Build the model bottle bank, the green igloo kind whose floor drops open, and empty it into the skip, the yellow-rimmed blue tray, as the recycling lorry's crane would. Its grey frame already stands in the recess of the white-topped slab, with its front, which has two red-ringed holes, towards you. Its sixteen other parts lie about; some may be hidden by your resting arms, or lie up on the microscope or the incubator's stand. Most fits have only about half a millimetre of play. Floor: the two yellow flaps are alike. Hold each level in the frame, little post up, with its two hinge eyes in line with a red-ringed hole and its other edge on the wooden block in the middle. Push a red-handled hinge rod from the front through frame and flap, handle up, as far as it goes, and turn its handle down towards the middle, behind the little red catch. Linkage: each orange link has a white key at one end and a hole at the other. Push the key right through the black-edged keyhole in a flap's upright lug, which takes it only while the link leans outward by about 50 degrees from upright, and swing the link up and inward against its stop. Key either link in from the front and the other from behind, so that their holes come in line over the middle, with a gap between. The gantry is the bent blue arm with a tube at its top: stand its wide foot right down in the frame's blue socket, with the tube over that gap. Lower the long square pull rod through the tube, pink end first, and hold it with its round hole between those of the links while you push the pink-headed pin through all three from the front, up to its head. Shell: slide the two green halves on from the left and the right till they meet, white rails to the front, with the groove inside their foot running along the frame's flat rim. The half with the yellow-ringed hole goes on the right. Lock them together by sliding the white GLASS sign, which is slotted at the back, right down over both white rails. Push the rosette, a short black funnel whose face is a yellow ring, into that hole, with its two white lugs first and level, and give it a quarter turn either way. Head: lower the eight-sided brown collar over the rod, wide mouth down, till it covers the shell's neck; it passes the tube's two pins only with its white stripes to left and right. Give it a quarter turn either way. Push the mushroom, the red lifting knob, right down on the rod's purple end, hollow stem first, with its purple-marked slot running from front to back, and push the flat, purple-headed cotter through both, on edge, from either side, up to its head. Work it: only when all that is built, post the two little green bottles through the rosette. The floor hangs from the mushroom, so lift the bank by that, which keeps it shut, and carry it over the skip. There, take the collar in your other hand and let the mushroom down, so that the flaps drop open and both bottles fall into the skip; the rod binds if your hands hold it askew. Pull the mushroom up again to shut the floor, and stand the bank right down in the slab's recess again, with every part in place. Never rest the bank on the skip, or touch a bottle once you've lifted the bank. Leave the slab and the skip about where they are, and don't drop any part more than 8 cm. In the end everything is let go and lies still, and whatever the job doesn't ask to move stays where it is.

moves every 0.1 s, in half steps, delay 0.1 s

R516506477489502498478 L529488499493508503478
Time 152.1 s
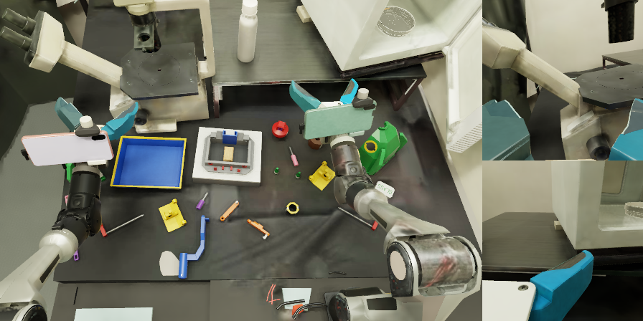C562 R559655395494500600600499506132 L425656376494497600599514507132

R532512456478504498478 L556478497485514505478
R538512446473504498489 L569468495485518505490
R550510442474508496477 L574458487485520505478
R555510437474512496478 L573462477484520507478
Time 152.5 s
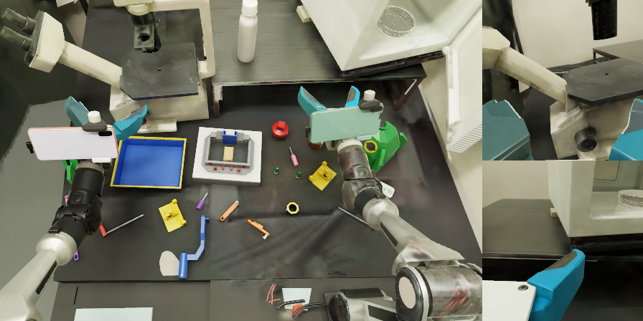C562 R563657389496511599600498505105 L433655375500505600599516499105

R560512433473514495490 L572466471482518506490
R565512432474516496477 L569474460481518505478
R567512433476518497478 L563482452479516504478
R565510432476518497489 L560488445477516503490
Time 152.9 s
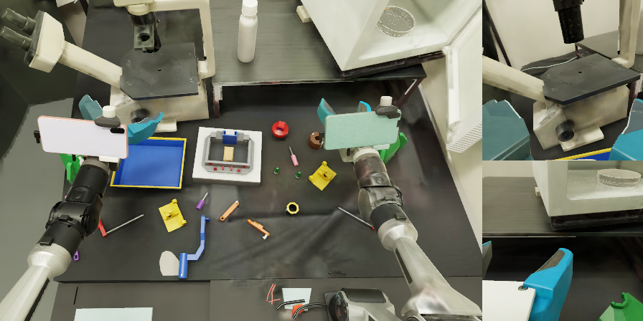C562 R572659379504526597600495498074 L444653370510517598597519487074

R565508429478520498477 L557498439477514503478
R564502427479520499478 L550506434476514501478
R563496428481520500489 L546512429476512501490
R543490453488514500500 L532504452485508502500
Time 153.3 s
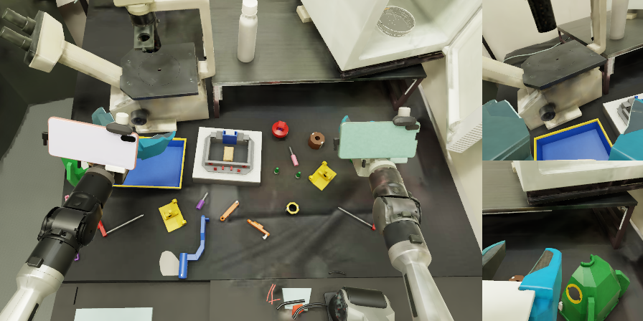C562 R582662367513539591599494488047 L452655360517532593595518476047

R538490450488514500478 L527508453487506499478
R541490441487516502478 L526512446484506499478
R551490425485520502489 L531520434480508497490
R536490445490514501500 L522514453485506498500
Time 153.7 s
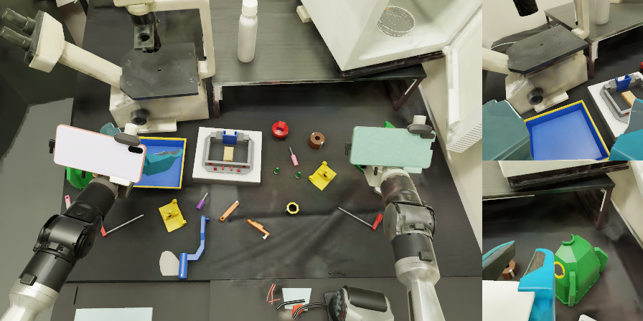C562 R588662358521547586598493480026 L457658351521542588594516470026

R529492441489514503500 L520520452485506498500
R526492434488516504500 L525528445483506497500
R533492419485518505500 L529536433480508497500
R524492442490514505500 L519530450485504498500
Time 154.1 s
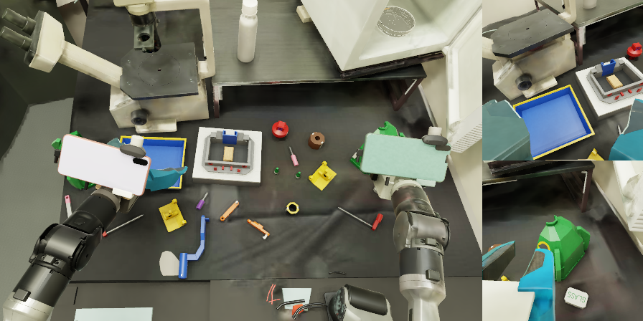C562 R594662348527554580596493473025 L460662343524550583593513466026

R517494438490514505500 L517536449485504498500
R511494429488514509500 L518540443482504498500
R514494412485518509500 L523548432479506499500
R511494436490512508500 L516536451487504499500
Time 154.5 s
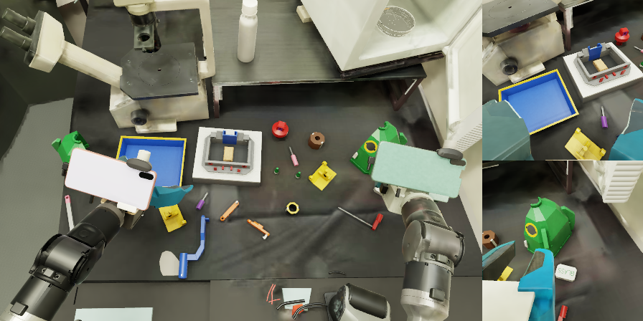C562 R597663337531561573593494465025 L464668334527557578592508462026

R512502446492514509500 L514538450487506499500
R517508449493518512500 L518542443485508498500
R522510445492522514500 L522548434482510498500
R540520459494524510500 L526554427481510500500
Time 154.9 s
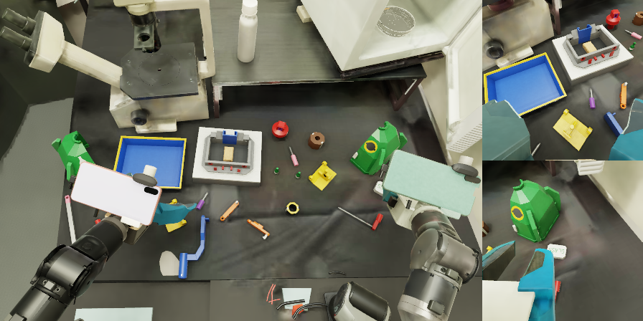C562 R600664327534567565589498455025 L466675326529563572591505458026

R555528475499524506500 L526554427481512500500
R568534485501524503500 L524554426482510498500
R549526493502516501500 L514536450488506500500
R552530492500516500500 L508518472494502499500
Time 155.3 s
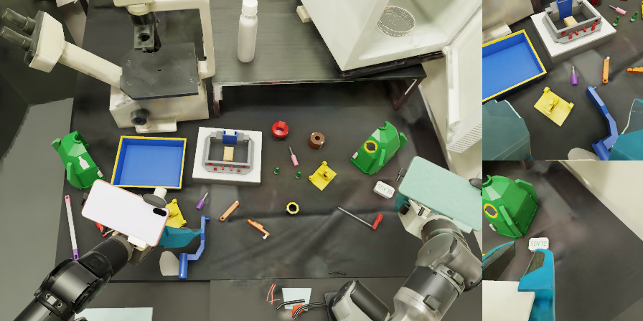C562 R609668322541569559582500443025 L471683315534570563588501452026

R559536487500520500500 L499504490
R568542485500522500500 L499500494
R552532488500518500500 L499500494
R543528487501514498500 L499502494
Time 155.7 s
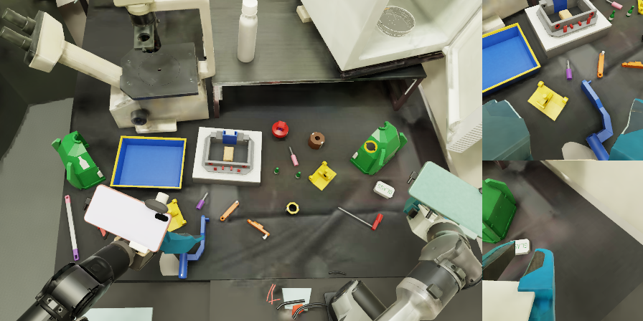C562 R617674320546570554576500435025 L471684313534570562587500451026

R537524485501512498500 L498502496
R535526484499512497500 L498502496
R529522487499510497500 L498502496
R525518490498510499500 L498502496
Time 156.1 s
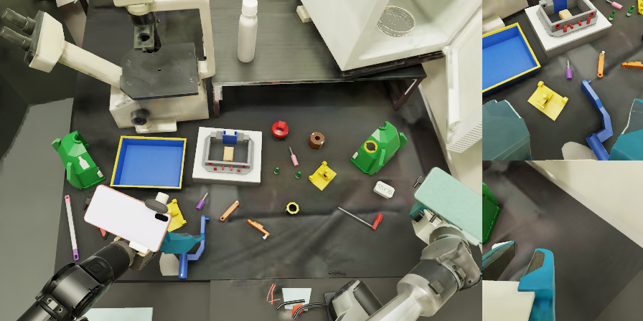C562 R623679318550570552572500431025 L471684313534570562587500451026

R523514489498508499500 L498502496
R522514488500508500500
R519514488500508500500
R518514490500506500500
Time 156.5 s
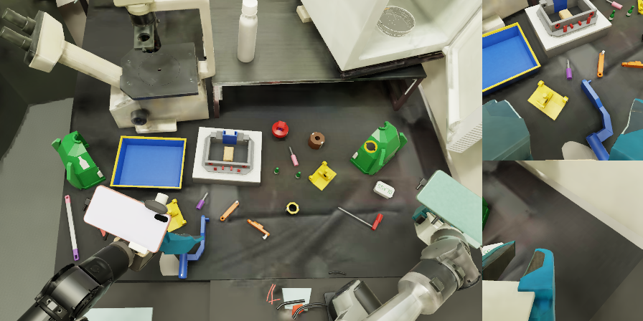C562 R626681316552570549569499428025 L471684313534570562587500451026

R517512492500506500500
R513508494
R509504496
R507502497
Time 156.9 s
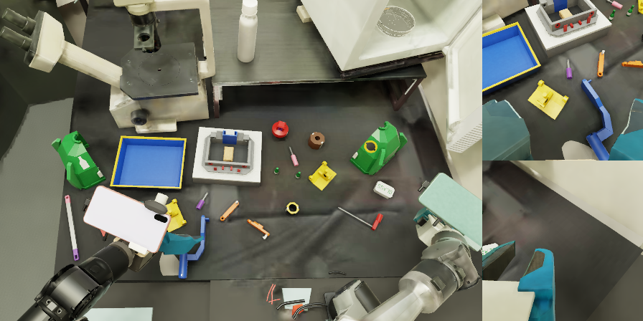C562 R627682315553570548567499426025 L471684313534570562587500451026

R504502498
R504502498
R504502498
R504502498
R504502498
R504502498
hold
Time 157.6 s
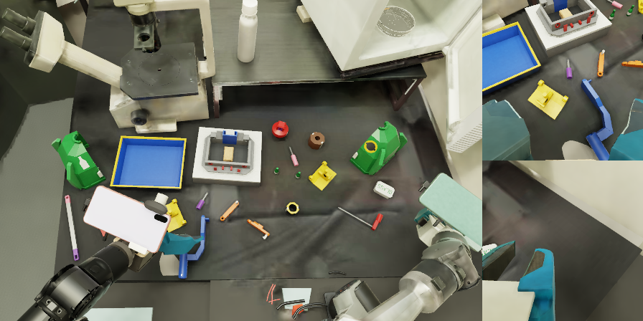C562 R628683315554570548567499426025 L471684313534570562587500451026

hold
hold
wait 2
R486502508493488496500
R470504514487476494500
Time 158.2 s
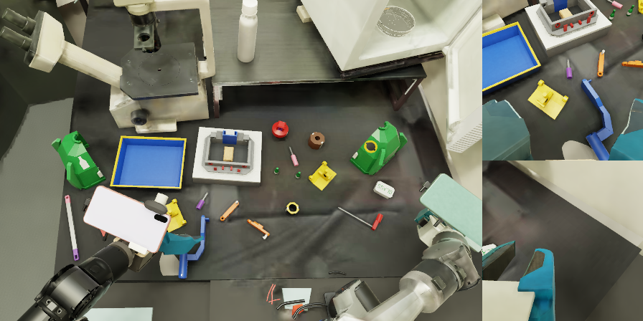C562 R628683315554570548567499426025 L471684313534570562587500451026

R450508521477458491500
R434512523470444491500
R422514520461430490500
R417512520458422488500
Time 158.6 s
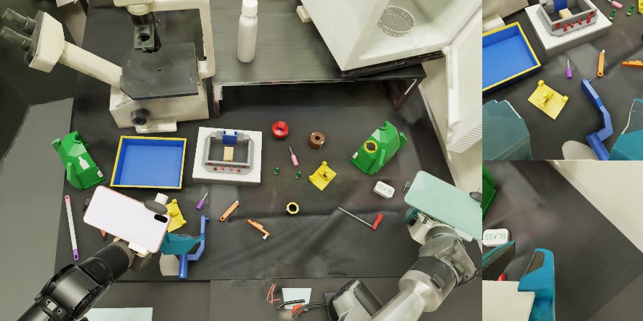C562 R621685318545573551581489443025 L471684313534570562587500451026

R420514512456418492495
R424518505455418493495
R430520499454416495500
R432520496455414496500
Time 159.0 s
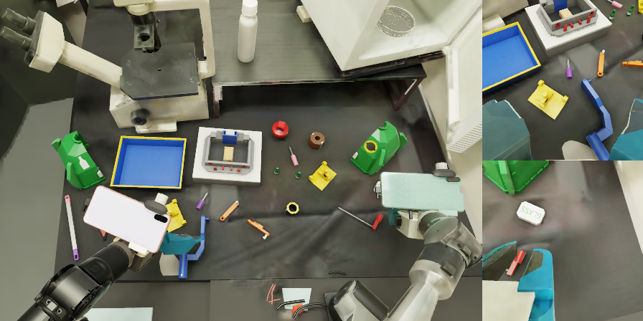C562 R608687321526583548596477487021 L471684313534570562587500451026

R439522493457414497500
R444526492458412500500
R450530493461412502500
R454534495463410503500
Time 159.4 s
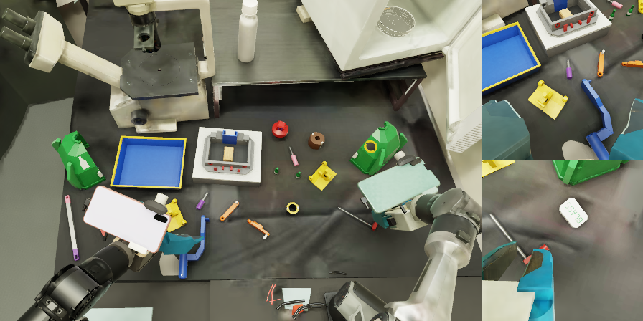C562 R599692322506593535590480538021 L471684313534570562587500451026

R457536497469416504500
R459536498472424507500
R469530497481440505500
R476524497486452503500
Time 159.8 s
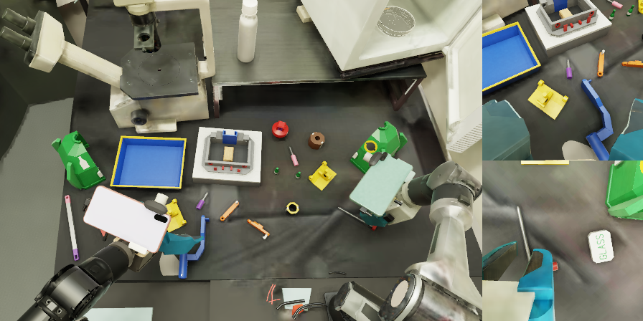C562 R592699323490598519566491575021 L471684313534570562587500451026

R485512493490470501500
R490502494493484500500
R495496492496492500500
R496496491496496500500
